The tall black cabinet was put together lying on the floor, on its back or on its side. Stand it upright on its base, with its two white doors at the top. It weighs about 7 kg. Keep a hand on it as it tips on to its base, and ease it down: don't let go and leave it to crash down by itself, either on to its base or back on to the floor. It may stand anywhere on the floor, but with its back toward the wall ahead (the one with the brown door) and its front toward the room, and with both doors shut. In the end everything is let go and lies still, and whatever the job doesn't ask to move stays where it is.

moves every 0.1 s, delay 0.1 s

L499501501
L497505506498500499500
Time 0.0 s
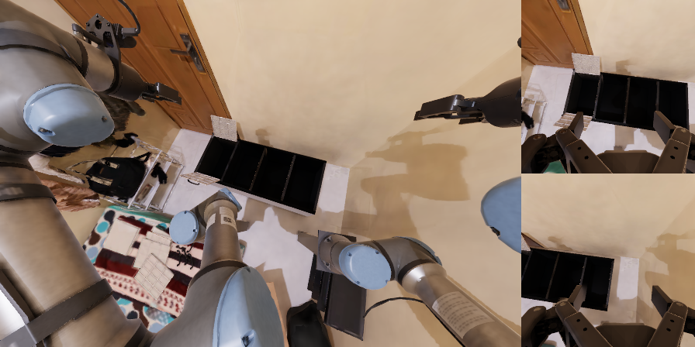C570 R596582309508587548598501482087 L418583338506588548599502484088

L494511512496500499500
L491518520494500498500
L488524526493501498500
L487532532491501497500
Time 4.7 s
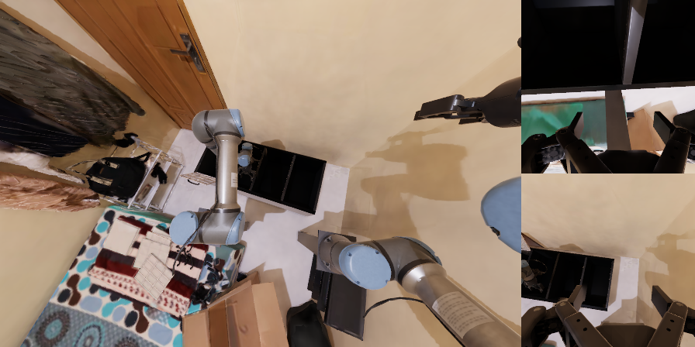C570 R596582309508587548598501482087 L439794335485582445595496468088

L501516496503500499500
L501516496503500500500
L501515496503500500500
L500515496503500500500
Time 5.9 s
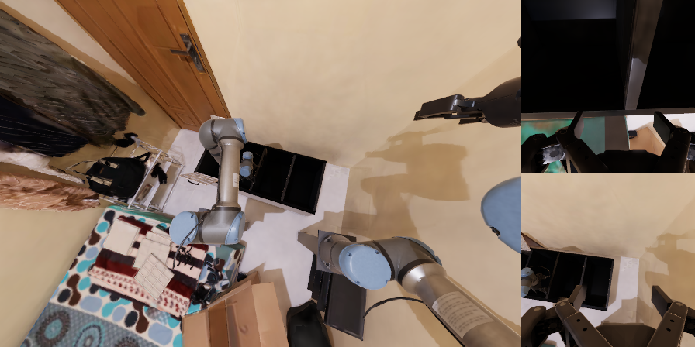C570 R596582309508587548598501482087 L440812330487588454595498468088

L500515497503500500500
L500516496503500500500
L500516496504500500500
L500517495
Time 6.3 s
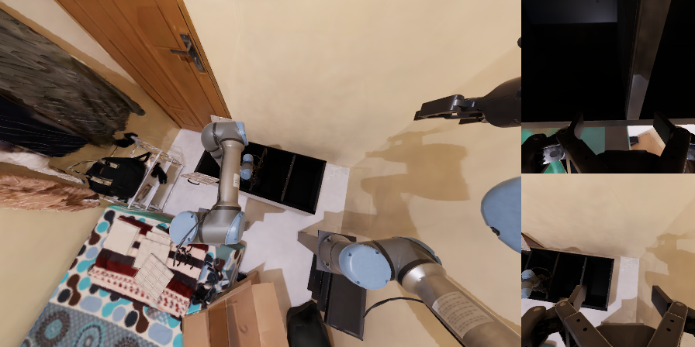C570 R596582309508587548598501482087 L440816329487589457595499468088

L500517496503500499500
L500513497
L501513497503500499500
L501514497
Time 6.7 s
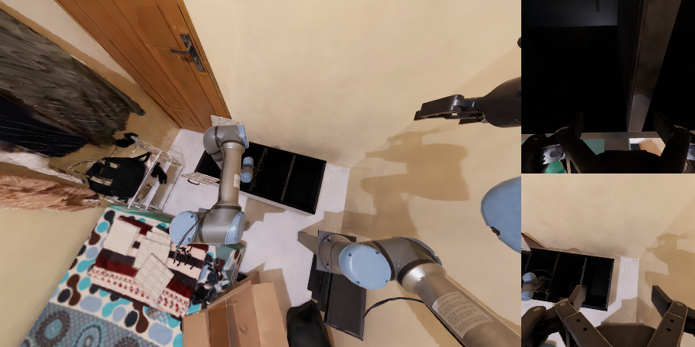C570 R596582309508587548598501482087 L440822328487591460595499468088

L501517496503500500500
L500512497
L499511495
L498512494
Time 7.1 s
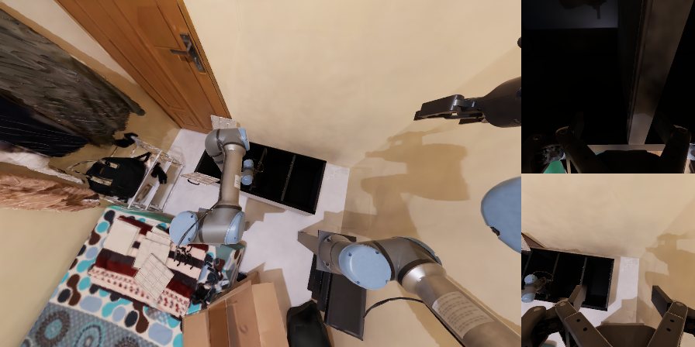C570 R596582309508587548598501482087 L440827327487592463595500468088

L498510494
L498507494
L497505493
L497504491
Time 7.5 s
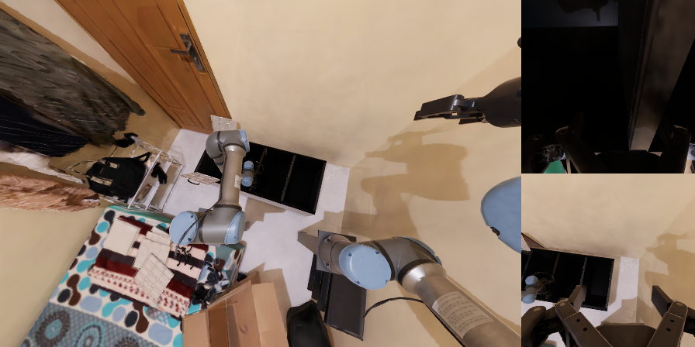C570 R596582309508587548598501482087 L439830324487592463595500468088

L497502492
L498500494
L497500494
L498500494
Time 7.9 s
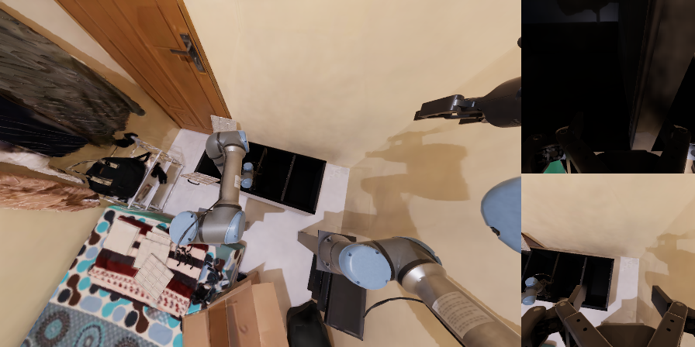C570 R596582309508587548598501482087 L439831322487592463595500468088

L497500494
L498500494
L497500493
L498500491
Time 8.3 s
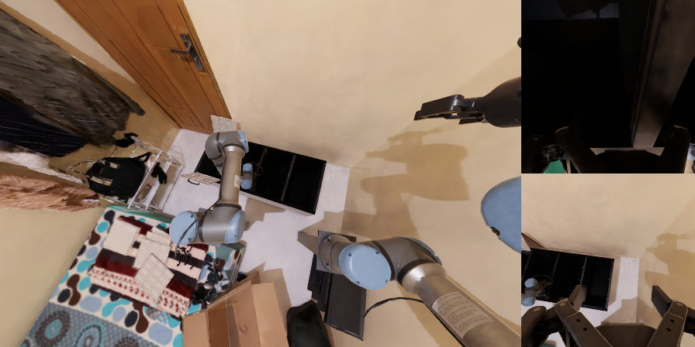C570 R596582309508587548598501482087 L438830320487592463595500468088

L498500488500499500500
L497500483
L497501478498499500500
L496501477
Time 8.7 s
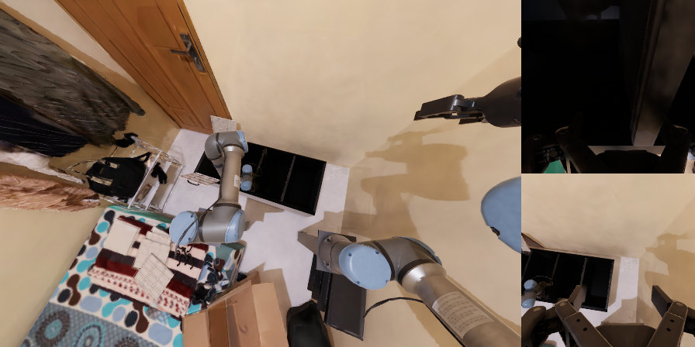C570 R596582309508587548598501482087 L437830317488592464595500469088

L496501477
L496500479498499500500
L496500479
L497500479
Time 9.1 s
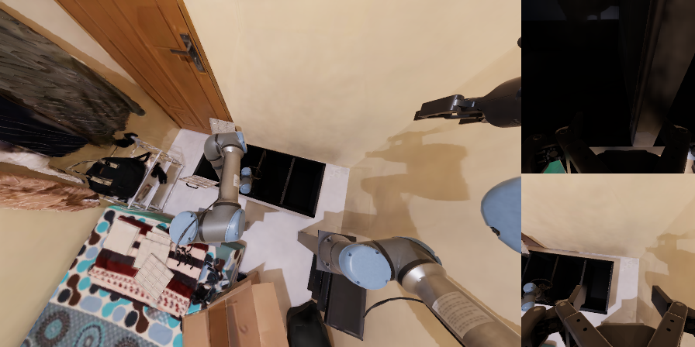C570 R596582309508587548598501482087 L436830312488592463595500469088

L497501478498499500500
L497501478
L496500478
L496500477498499501500
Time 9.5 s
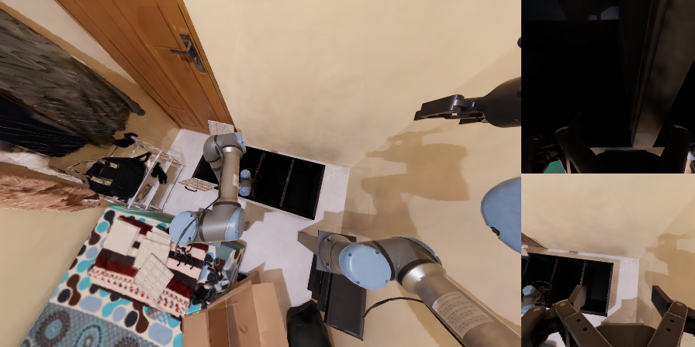C570 R596582309508587548598501482087 L435831306488592462596500470088

L496500478
L497500483
L497500483
L497500483499499500500
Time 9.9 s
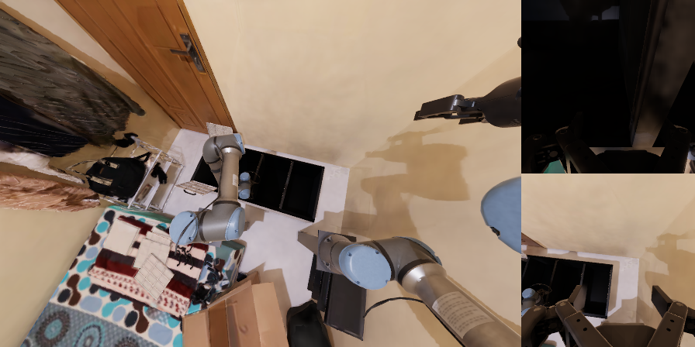C570 R596582309508587548598501482087 L434831301488592462596501471088

L497500480
L498500481
L498500484498499500500
L498500485
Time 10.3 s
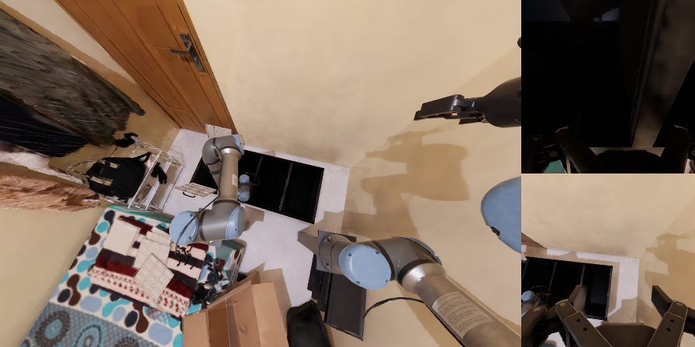C570 R596582309508587548598501482087 L433831296488592462596501472088

L498500485
L498500485
L498500487
L498499488
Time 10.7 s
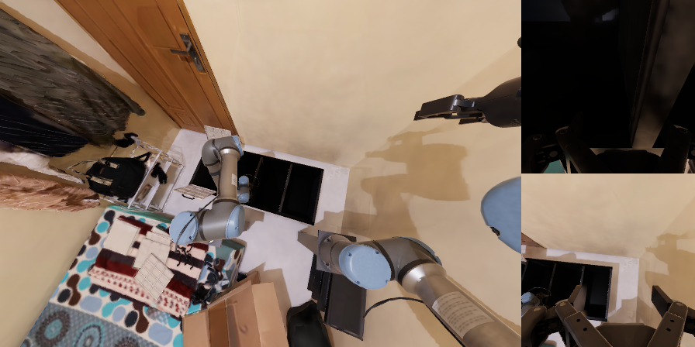C570 R596582309508587548598501482087 L432831293489591461596500473088

L499499489
L499499489
L499500489
L500500491
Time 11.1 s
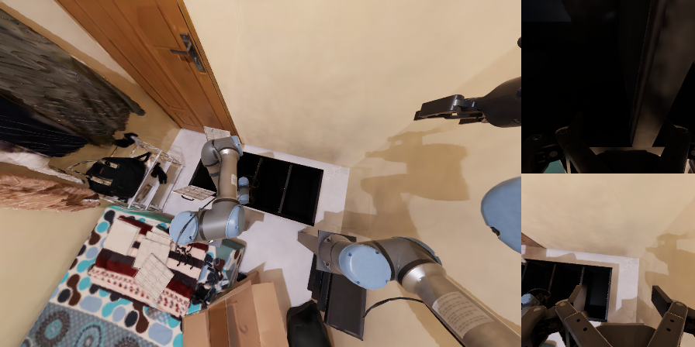C570 R596582309508587548598501482087 L432831291489591461596500473088

L500500492
L500500492498499500500
L500500491
L499500490
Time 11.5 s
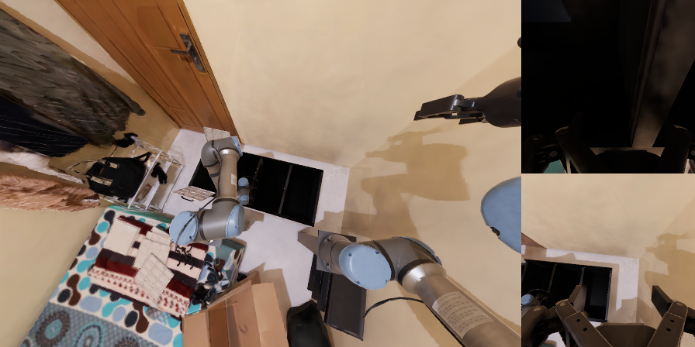C570 R596582309508587548598501482087 L431831290489591460596500473088

L500500491
L499499492
L500499492
L500499492
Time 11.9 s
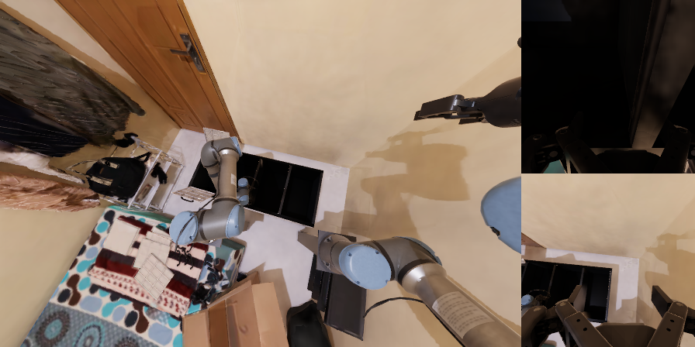C570 R596582309508587548598501482087 L431831289489591460596500473088

L500500492
L500500492
L500500492
L499500492
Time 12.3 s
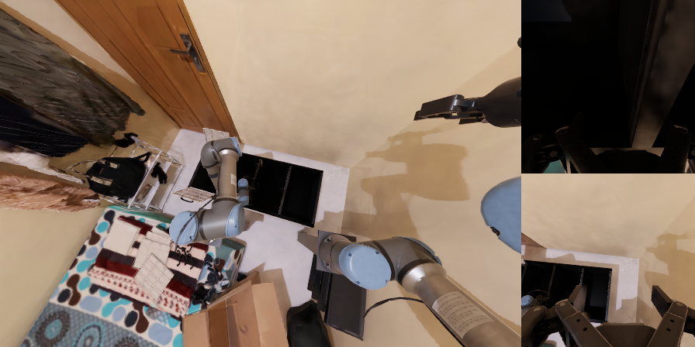C570 R596582309508587548598501482087 L431831288489591460596500473088

L500500492
L500499492
L500499493
L500499493
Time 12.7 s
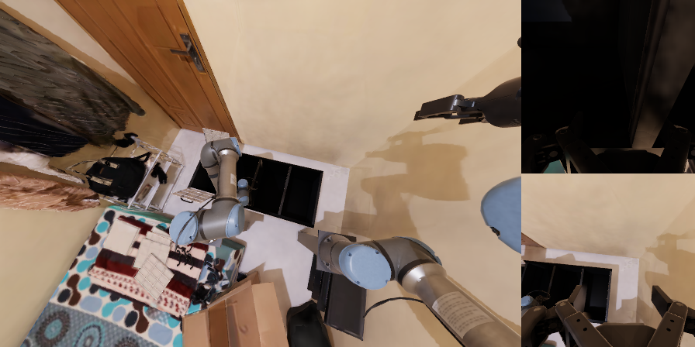C570 R596582309508587548598501482087 L431831287489591460596500473088

L500500494
L500500495
L500500495
L500500495
L500500495
L500500495
L500500495
L500500495
L500500495
L500500495
L500500495
L500500495
L502498500
L503496504
L503490505
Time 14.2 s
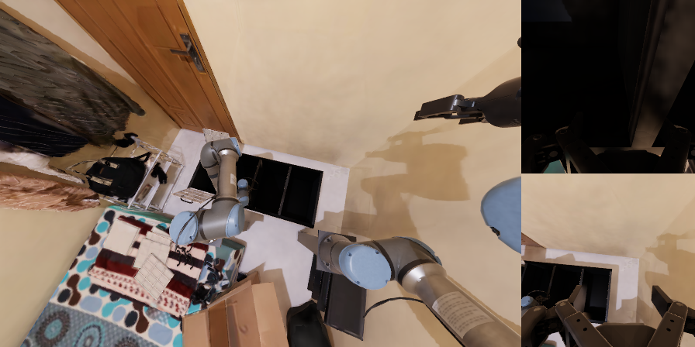C570 R596582309508587548598501482087 L431830287489591459596500473088

L502486506
L501483505
L502484505
L501484505
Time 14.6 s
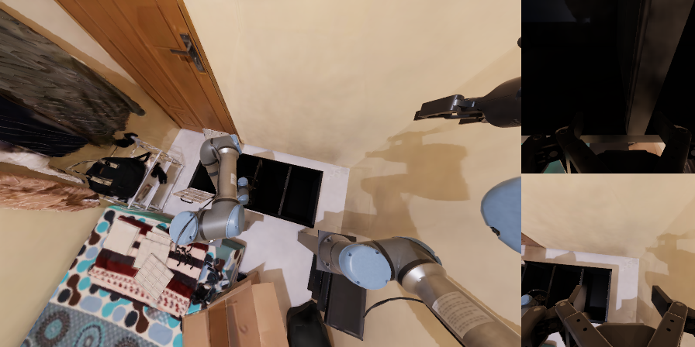C570 R596582309508587548598501482087 L432826288489591459596500473088

L502483504
L501486504
L500486504500499500470
L499486503500499500470
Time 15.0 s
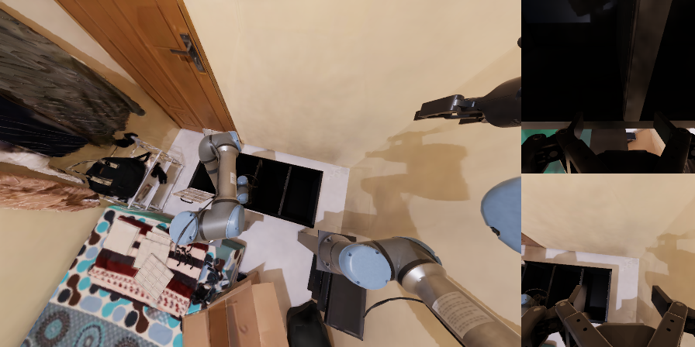C570 R596582309508587548598501482087 L432820289489591459596500474087

L499483503500500500471
L499483504500500500488
L498483505
L498484504
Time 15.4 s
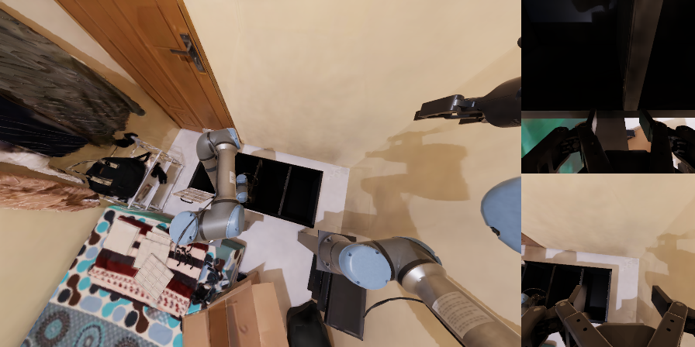C570 R596582309508587548598501482087 L432814291489591459597500474057

L498484503
L499485504
L499490503
L499496502
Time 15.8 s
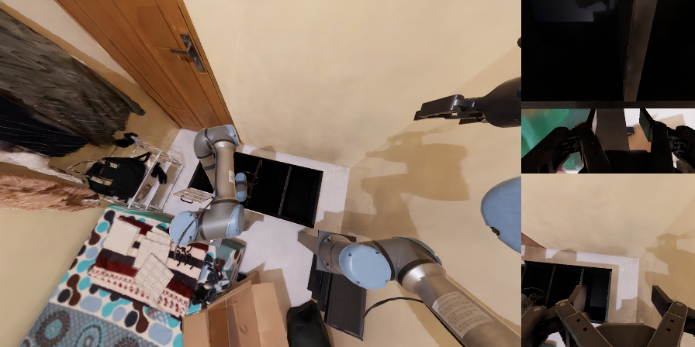C570 R596582309508587548598501482087 L431809291489591459597500474057

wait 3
L498499501500499500500
L494496504501496500500
L488493508502490499500
L481489512503485499500
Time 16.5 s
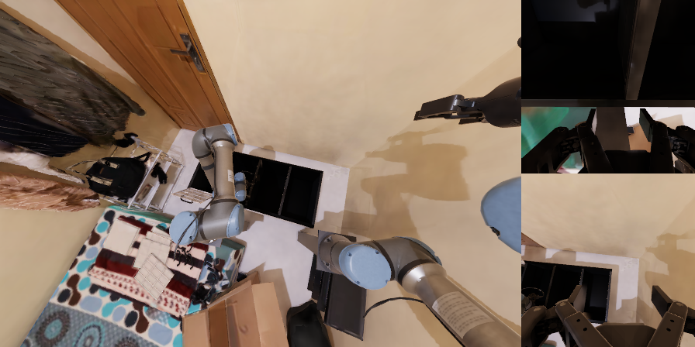C570 R596582309508587548598501482087 L429808292491591459598500479057

L474486513503480499500
L467483514503476499500
L461480513504472499500
L455478512505469500500
